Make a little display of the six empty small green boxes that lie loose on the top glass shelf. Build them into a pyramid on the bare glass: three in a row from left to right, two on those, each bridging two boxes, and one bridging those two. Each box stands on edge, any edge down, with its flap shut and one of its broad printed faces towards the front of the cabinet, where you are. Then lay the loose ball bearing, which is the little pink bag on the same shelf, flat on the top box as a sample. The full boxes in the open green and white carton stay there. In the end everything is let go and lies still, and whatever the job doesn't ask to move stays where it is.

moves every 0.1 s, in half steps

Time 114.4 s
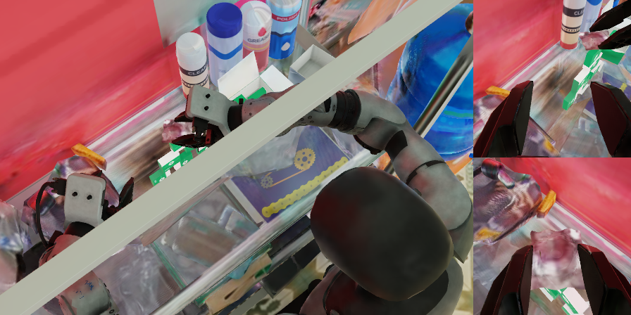C567 R472706350413549507508500600034e554690347 L451696328522539590597499476046e470682250

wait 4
R501502498
R503508497
R503512497
R501512498
R500508500
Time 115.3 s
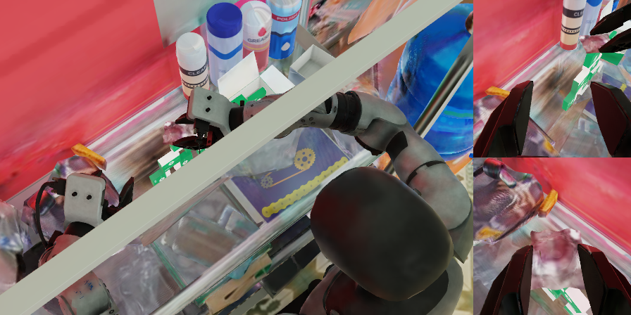C567 R472707350413548507508501600034e554691347 L452695328522539590597499476046e470682250

R500506500
R500506500
R501506498
R501506498
R501506498
R500506500
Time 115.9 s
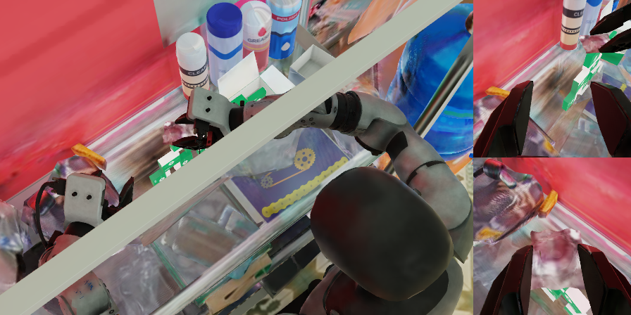C567 R472707349413548507508500600034e554691347 L452695328522539590597499476046e470682250

R500506500
R500506500
R500506500
R500506500
R500504500
R500504500
R500504500
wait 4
R502502501
R502506501
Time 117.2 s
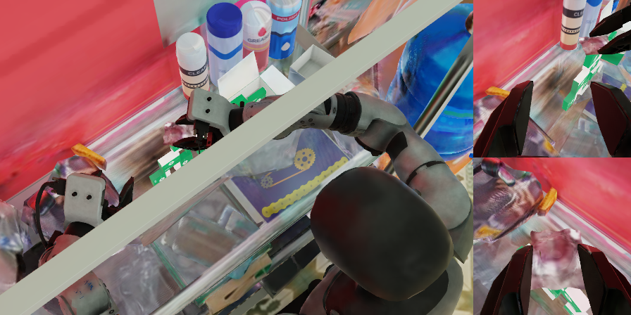C567 R472708350413548507508500600034e555691347 L452695328522539590597499476046e470682250

R502506501
R502504501
R500502500
R501502498
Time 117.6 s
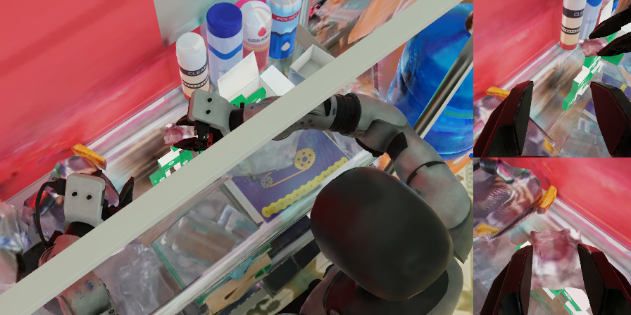C567 R472709350413549507509500600034e555692347 L452695328522539590597499476046e470682250

R501500498500498500526
R501500498500498500526
R500500500500500500516
hold
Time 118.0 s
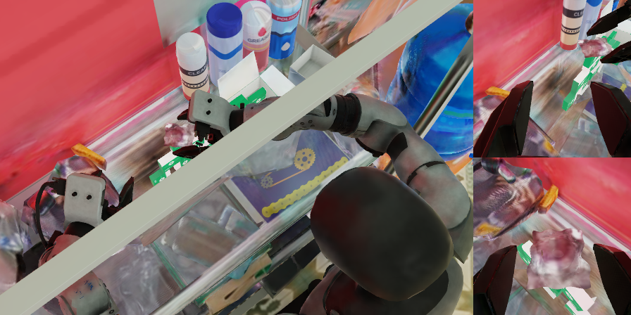C567 R472709350413549506508501600059e555692347 L452695328522539590597499476046e470682250

hold
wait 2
R503494500
R503488500
R513478498
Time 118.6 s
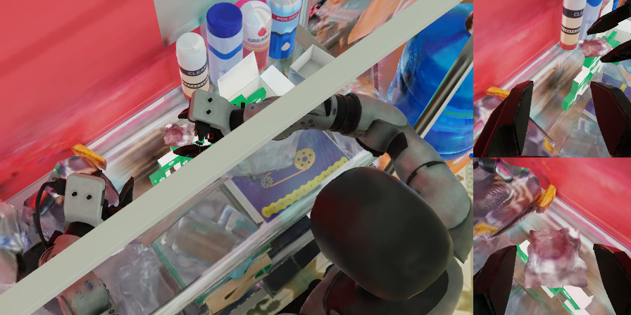C567 R473709350413549508509500600060e555691347 L452695328522539590597499476046e470682250

R520466496
R532466493
R539470491
R547476491
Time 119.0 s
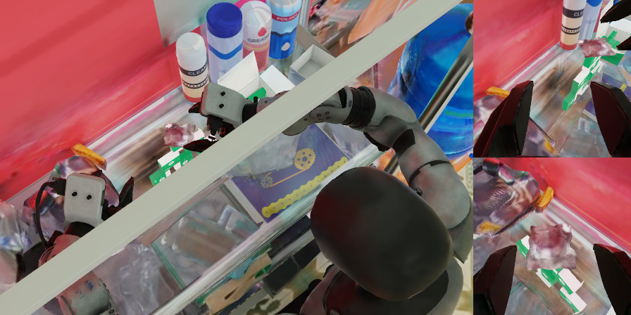C567 R478704350413549508509500600060e559690348 L452695328522539590597499476046e470682250

R549482489
R544484488
R536486489
R529488491
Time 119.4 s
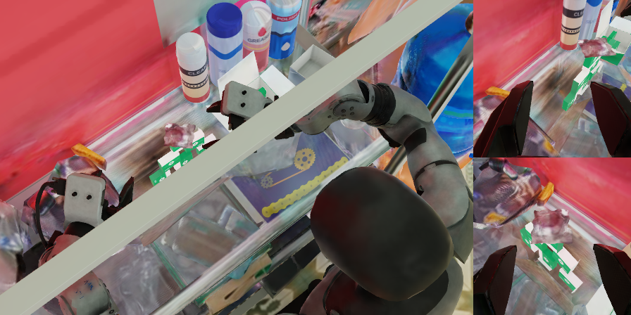C567 R485702349413548508509500600060e565690350 L452695328522539590597499476046e470682250

R525492492
R521494494
R520496496
R518496497
